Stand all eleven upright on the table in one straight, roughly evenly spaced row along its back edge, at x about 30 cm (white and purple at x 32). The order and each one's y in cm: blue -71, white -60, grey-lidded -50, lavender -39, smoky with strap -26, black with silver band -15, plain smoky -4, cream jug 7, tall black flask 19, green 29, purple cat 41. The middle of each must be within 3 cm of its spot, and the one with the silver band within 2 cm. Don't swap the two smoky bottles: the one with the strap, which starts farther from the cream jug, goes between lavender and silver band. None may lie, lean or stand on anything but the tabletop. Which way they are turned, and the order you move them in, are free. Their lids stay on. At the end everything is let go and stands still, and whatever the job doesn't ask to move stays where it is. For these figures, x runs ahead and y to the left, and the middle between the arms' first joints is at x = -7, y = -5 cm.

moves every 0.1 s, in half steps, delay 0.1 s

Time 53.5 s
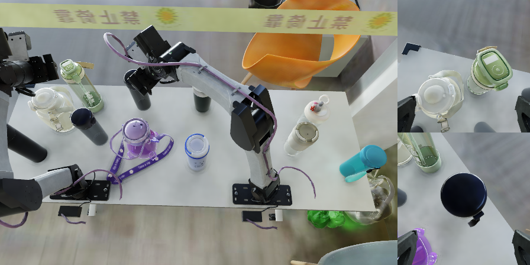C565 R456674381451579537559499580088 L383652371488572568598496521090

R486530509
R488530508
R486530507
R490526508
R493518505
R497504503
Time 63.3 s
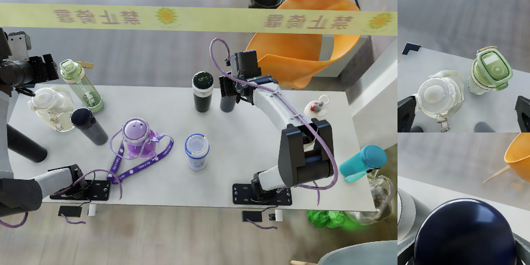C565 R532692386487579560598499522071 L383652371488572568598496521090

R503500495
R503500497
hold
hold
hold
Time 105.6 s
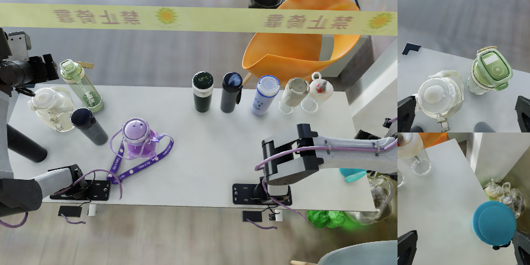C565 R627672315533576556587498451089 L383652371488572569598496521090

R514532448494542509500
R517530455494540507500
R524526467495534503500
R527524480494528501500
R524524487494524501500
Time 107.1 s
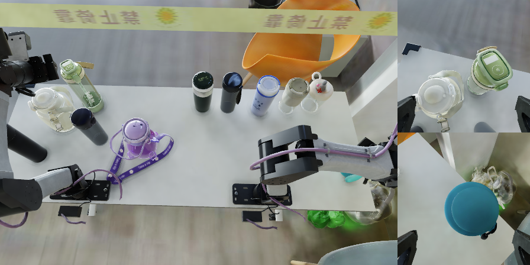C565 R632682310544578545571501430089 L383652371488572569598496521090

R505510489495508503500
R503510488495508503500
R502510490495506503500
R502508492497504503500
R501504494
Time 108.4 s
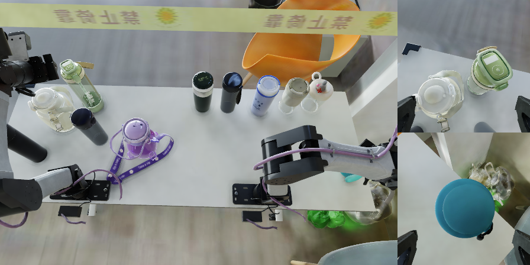C565 R634686309543580542569501427089 L383652371488572569598496521090

R538550531
R539538527500502492500
R534522520500502490500
R529514515500502492500
R521508509499502494500
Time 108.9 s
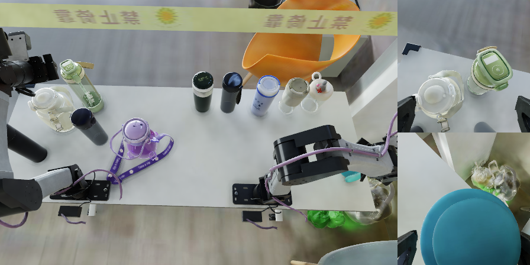C565 R639696315542580542569502428089 L383652371488572569598496521090

R513506507
R507502506
R503502505
R501504504500500498460
R501504504500498498460
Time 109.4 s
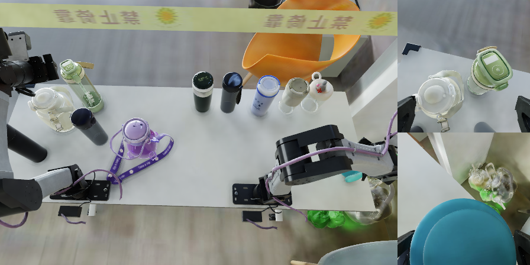C565 R641697315544579542568500427080 L383652371488572569598496521090

R501504504500498498460
R499504504500498500460
R499504504500500500460
R496486499
R493468496
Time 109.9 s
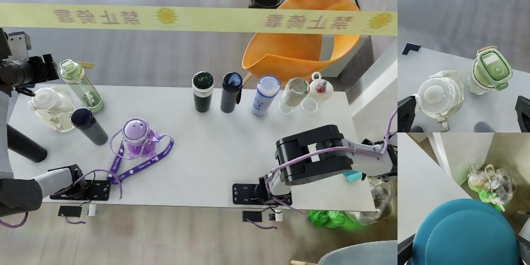C565 R642697316545579542568499427072 L383652371488572569598496521090

R495438511500494502490
R498406528500490502490
R507402557501486496490
R510420574501486494490
R504452579502488500490
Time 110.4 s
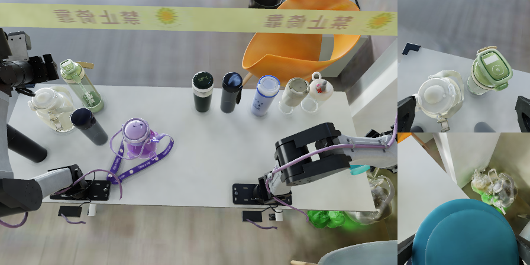C565 R642687322543579544573499431072 L383652371488572569598496521090

R507472577500490502490
R515474579500494500490
R520470581501494494490
R524466583504494493490
R530464585504496491490
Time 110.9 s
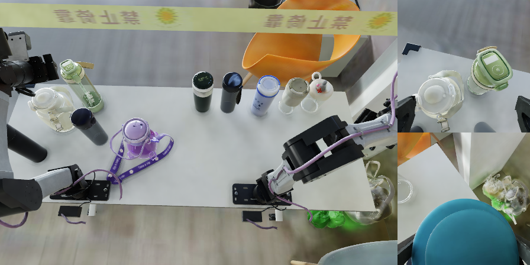C565 R641687339534582547580502439072 L383652371488572569598496521090

R533460588504496491490
R533460590507496489490
R531460589507496489490
R527462588507498489490
R526464590507498489490
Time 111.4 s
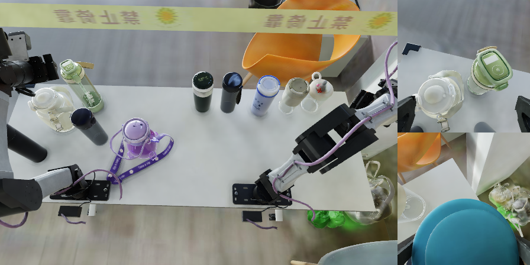C565 R643687359530582549584502446072 L383652371488572569598496521090

R528464593507500489490
R529464580507500489490
R529478579507500489490
R527486570506500491490
R526488557506500491490
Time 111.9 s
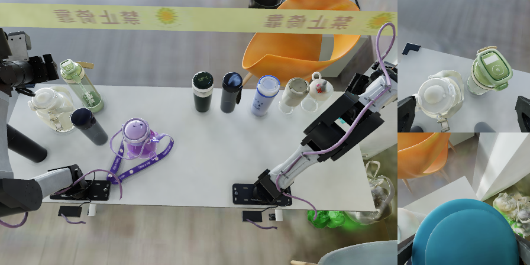C565 R644688374528582549586501449072 L383652371488572569598496521090

R524494540509500490490
R523494526509500490490
R524496520509500488490
R519500515508500492490
R514508511506500493490
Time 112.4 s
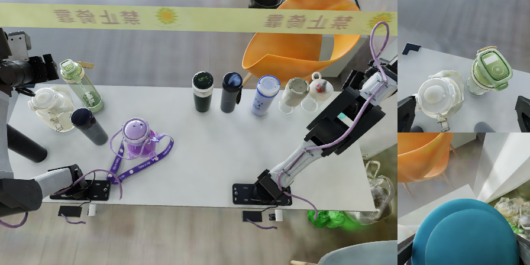C565 R645692379529581551586501450072 L383652371488572569598496521090

R514504509506500493490
R514502511506500493490
R514500511506500493490
R514496509506500493490
R512498509506500493490
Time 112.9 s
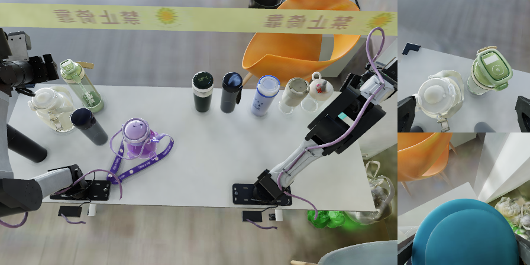C565 R645697380529581551586501450072 L383652371488572569598496521090

R512498509506500493490
R511498507503500495490
R507498506
R505498503
R507498504
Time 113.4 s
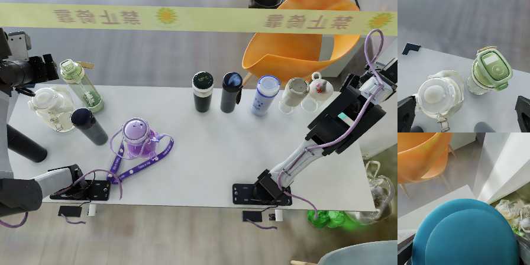C565 R646697380530580552586500450072 L383652371488572569598496521090

R505498503
R507498504
R505498503
R505498503
R504498501
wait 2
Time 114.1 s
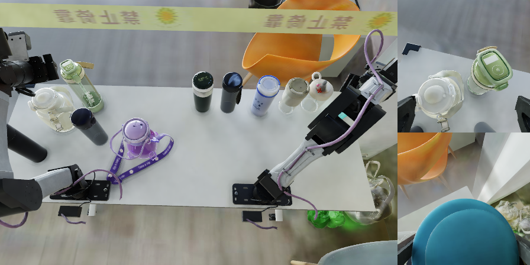C565 R646697381531579552586500450072 L383652371488572569598496521090

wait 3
R502498500500502500518 L510506490498496500500
R502498500500502500518 L519510480494492499500
R497486493500500500516 L540516462486484497500
R491472486 L556522445479476495500
R489466483 L547522445479474495500
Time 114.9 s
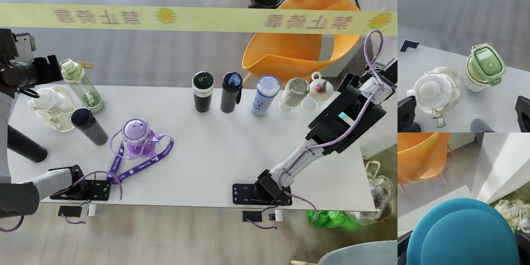C565 R646698380531580551586500449088 L390653368488575565597496523090

R481442467504502499500 L536518441477468495500
R474418453505504497500 L530514439477464495500
R467404447507504495500 L532514440475464494500
R459408439505508497500 L531520435475464494500
R450426433502512500500 L522524431477464495500
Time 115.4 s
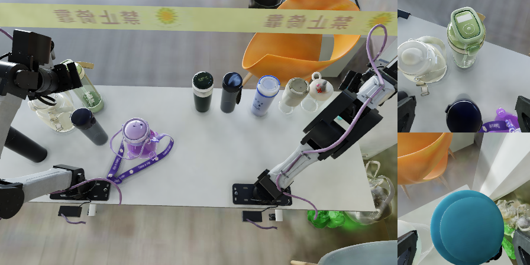C565 R643688377533578553586498449088 L401655360486582555594495533090

R440440431499514504500 L521526427477464495500
R454460442499514506500 L509518443482470498500
R451458444499514504500 L506522446487472501500
R448460441499516504500 L505526444495474505500
R436454432499518506500 L510534437496476507500
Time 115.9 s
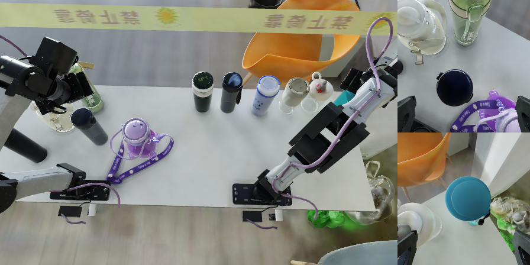C565 R636676368537577551583498444088 L408659350484588544589493546090

R449458445501516504500 L498530446496478507500
R446458449502514502500 L488532454500476510500
R441464445499516504500 L485540460502474511500
R430462439499516506500 L490548455503478513500
R444466448501514504500 L485534466504480511500
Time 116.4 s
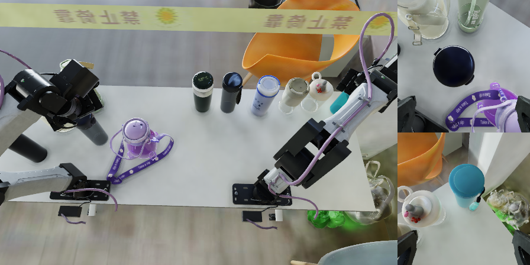C565 R626666358542577548577498436088 L413667341479588542585494553090

R445466446502514502500 L475532484502482509500
R445472446502514500500 L468530497502484509500
R442474448502512500500 L469534503500488508500
R453478456502510500500 L476524505500492508500
R461482462502510500500 L480518506502494509500
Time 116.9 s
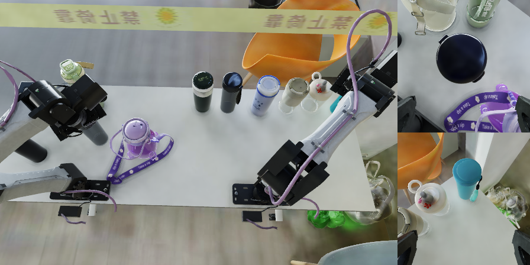C565 R617657351547574549573498432088 L411674340476588541580495560090

R467492466502510502500 L483514504500498508500
R468492468502508502500 L479512501500498510500
R470490469502508502500 L480508499500500510500
R473492473502506502500 L480508497500500510500
R476496478 L480506497498500510500
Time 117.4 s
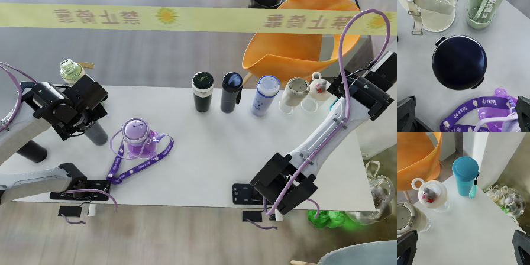C565 R614655348548574548571499429088 L411676341476588542580493560090

R478492479 L479506495498500510500
R478490479 L481504496498500510500
R476486478502504498500 L481504494498500510500
R480484481 L481504492497500512500
R483486484 L481504492495500511500
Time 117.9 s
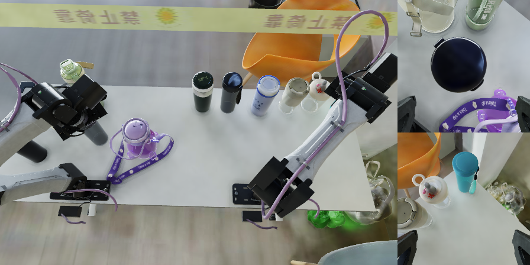C565 R611654346548574547570499429088 L411676342476587542580493560090

R489490487 L483502492496500509500
R491492488 L487500493496500507500
R490490490 L491500494499500506500
R490490490 L493500496
R492492490 L497502497
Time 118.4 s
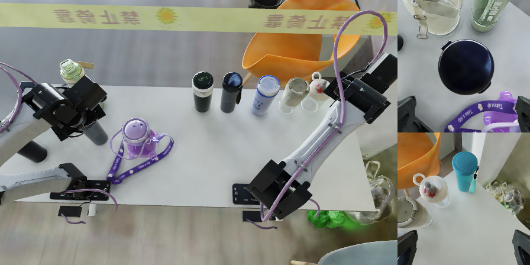C565 R610653345549574547570499428088 L409676341472587541580497560090

R495496495
hold
R500506500
R500504500
R500504500
R500504500
R500504500
R500504500
R500504500
R500504500
hold
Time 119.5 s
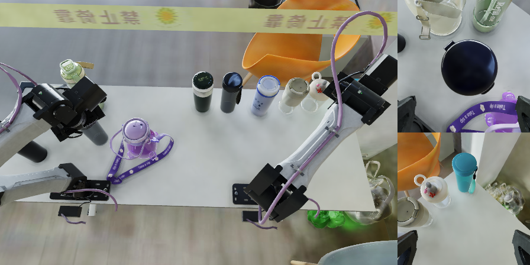C565 R609653344550573547569500428088 L408677341472587541580497560090

hold
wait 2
L499516512
L495534523
L488554532
L487564540
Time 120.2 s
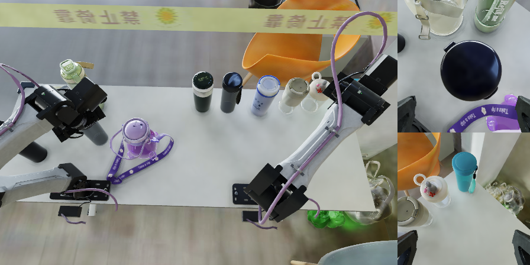C565 R609653344549573547569500428088 L407680342470587540579499562090

L493558541503504497500
L498550543504506493500
L506534536504508493500
L505528530504508493500
L510518521501508494500
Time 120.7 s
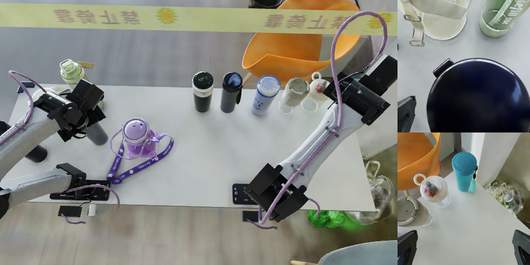C565 R609653344549573547569500428088 L403692347469586540578499562090

L511512517501506494500
L511504513501504494500
L510504509
L507506506499502496460
L507506504497502495460
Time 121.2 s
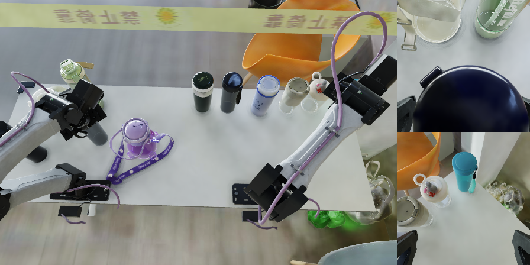C565 R609653344549573547569500428088 L403692349471586542579498561071

L505504503497502497460
L506504501497502497460
L506506501498500498460
L506486499
L509466498498502498490
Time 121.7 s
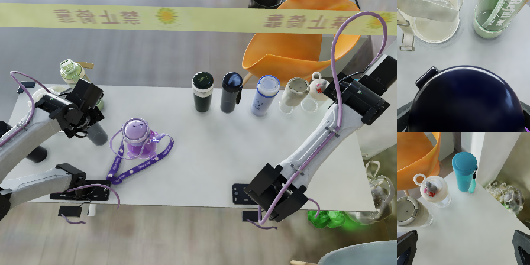C565 R609653344549573547569500428088 L403692349471586542580498560072

L522432509498516498490
L534402522501528496490
L551410538502532498490
L561438545500532500490
L569464547497530503490
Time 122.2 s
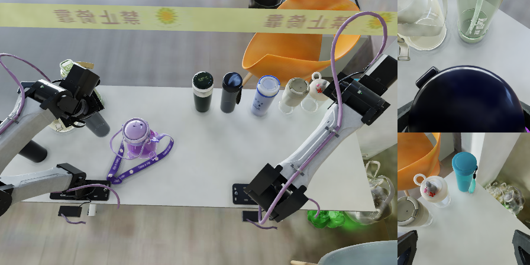C565 R609653344549573547569500428088 L408680354477587544585496552072

L550476534498522502490
L553474537502520500490
L560474544507520497490
L577474557507524497490
L563476547509518496490
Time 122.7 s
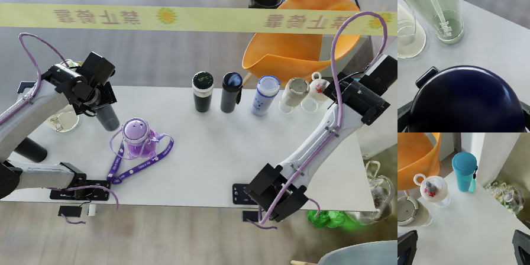C565 R609653344549573547569500428088 L420679362482589543592501538072

L567474548509520496490
L573474550510524494490
L587474559510528494490
L569478547510522494490
L572478543510524494490
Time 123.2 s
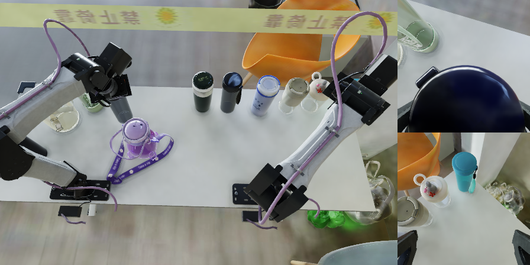C565 R609653344549573547569500428088 L431679369487589544596500527072

L579474541510528494490
L596474549510532494490
L579476539510526494490
L580478535510526494490
L585476534510526494490
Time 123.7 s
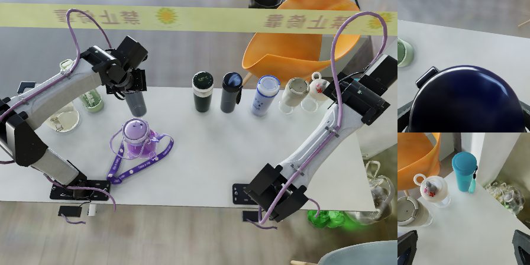C565 R609653344549573547569500428088 L443680376495589545599500512072

L600472539510530494490
L583474533508524494490
L582476529508524494490
L586478528508524494490
L598478529508526494490
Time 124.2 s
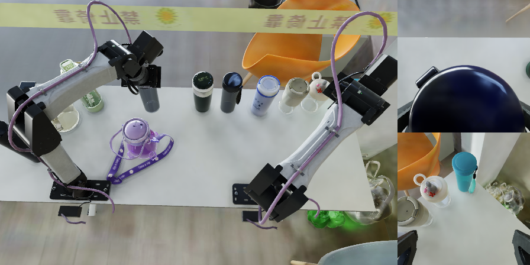C565 R609653344549573547569500428088 L458679382502589546600499496072

L602490528506530493490
L597500526505532495490
L579498522508528494490
L563506519508524494490
L552508514508520492490
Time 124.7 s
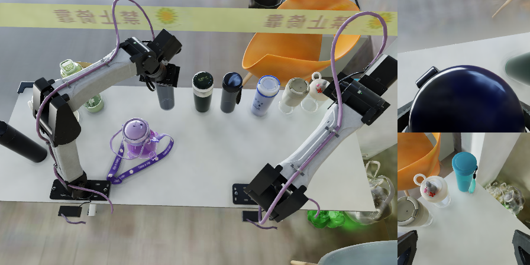C565 R609653344549573547569500428088 L470683385508589544598500481072

L546510515508518492490
L539510511508514492490
L531516507506510493490
L527514506506508493490
L525512506508506494490
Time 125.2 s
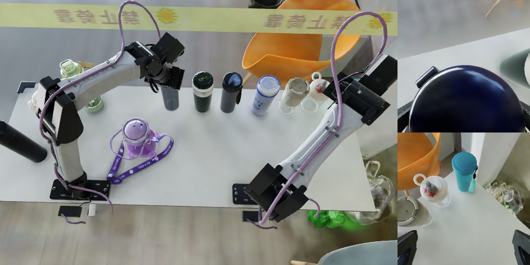C565 R609653344549573547569500428088 L474687386513589544597499474072

L525510506508504494490
L523504507508504494490
L525500508508502494490
L523502507508502494490
L521502505506502493490
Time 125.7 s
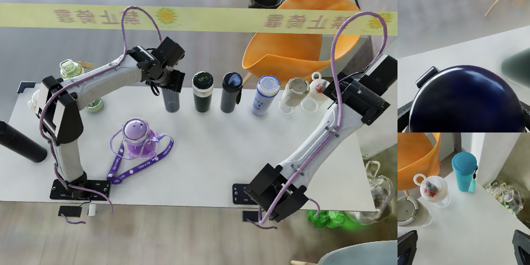C565 R609653344549573547569500428088 L474690387513589544596499473072

L521500505505502495490
L521494505505502495490
L523490505508502494490
L523490505508502494490
L521490505508502494490
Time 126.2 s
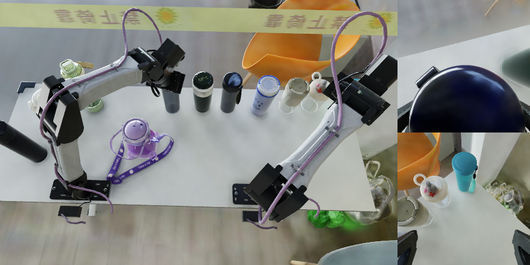C565 R609653344549573547569500428088 L474692387514589544596498473072

L518490504505502495490
L509494504
L503496505
L501496504
hold
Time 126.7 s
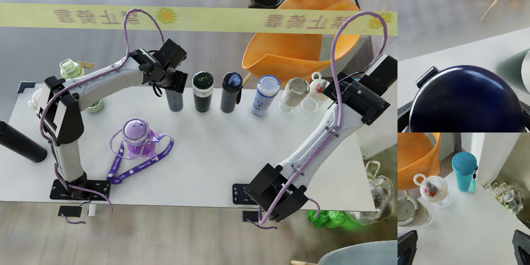C565 R609653344549573547569500428088 L477691387516587546596497472072

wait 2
L500500502
L500504502
L500504502500500500515
L500504502500500500515
L498504500500500502514
L496506499
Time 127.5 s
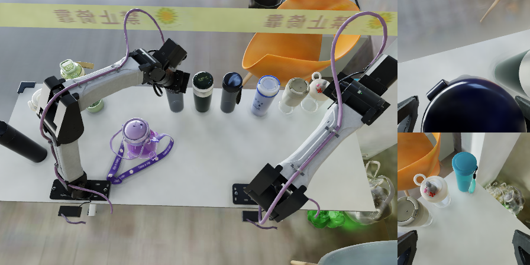C565 R609653344549573547569500428088 L477691388517587547596496472085

L495506497
L495506497
L492488488
L490470479
L483432459498502502500
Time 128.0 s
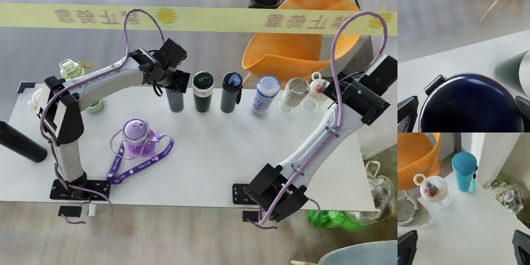C565 R609653344549573547569500428088 L477691387516587546596497472086

L479396442500506500500
L455392436498508500500
L434400440496508499500
L416426444491508502500
L430460455489506504500
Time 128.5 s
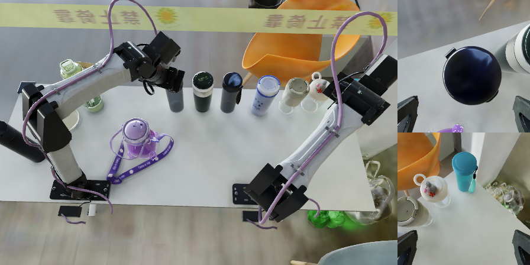C565 R609653344549573547569500428088 L471674379519587546595497468086

L424484454487508505500
L419494451485510505500
L410490446487512505500
L428480455492510500500
L430478457494514499500
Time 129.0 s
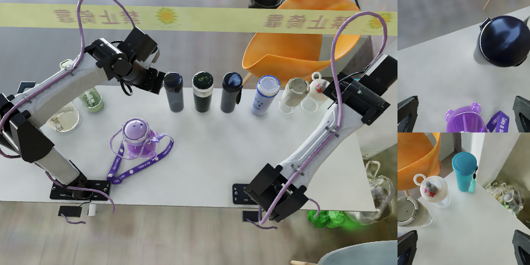C565 R609653344549573547569500428088 L458672374516590541594498466086

L426486456494516499500
L412492455492518500500
L431492460494516501500
L434490464496518499500
L432496466495518497500
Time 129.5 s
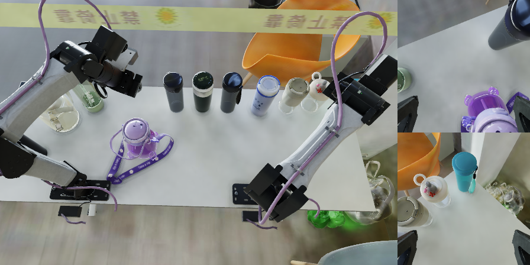C565 R609653344549573547569500428088 L442668369518590539592499460086

L415498466495518497500
L435496469497516497500
L440494468497520495500
L437498469497520495500
L421500469497520495500
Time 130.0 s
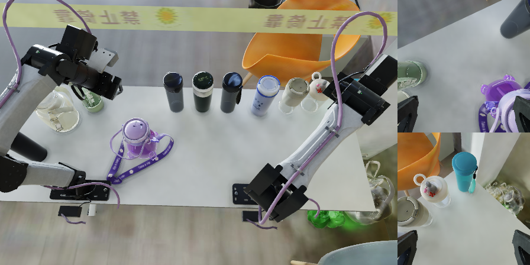C565 R609653344549573547569500428088 L426668367520590538590499456086

L443500471497518495500
L449498470499522496500
L445500471497524493500
L431500470497522493500
L451498470499520494500
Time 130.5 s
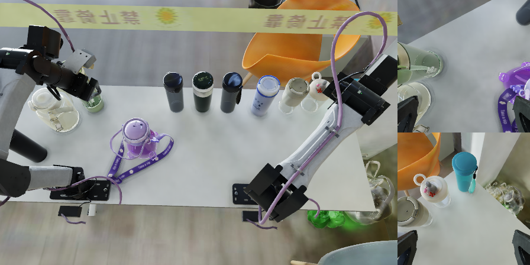C565 R609653344549573547569500428088 L411667367521591537588499453086

L458496470500524492500
L453494473502524490500
L436494475502522490500
L459492482502522490500
L464490486505524489500
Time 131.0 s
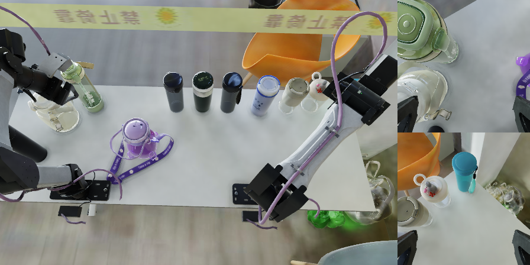C565 R609653344549573547569500428088 L394668364522591535586499449086

L458490486505524489500
L440488486505522489500
L460490489505520489500
L464490488507522487500
L462490487507522487500
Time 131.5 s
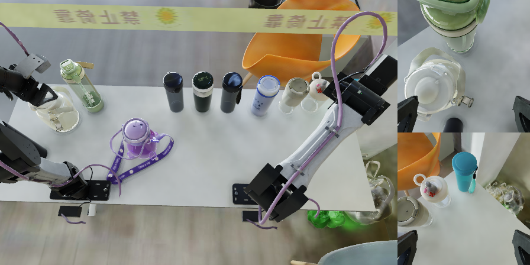C565 R609653344549573547569500428088 L379669363526591534582498443086

L445488489507520487500
L463490491507518487500
L467494490507520487500
L471492491507520487500
L464492494507518487500
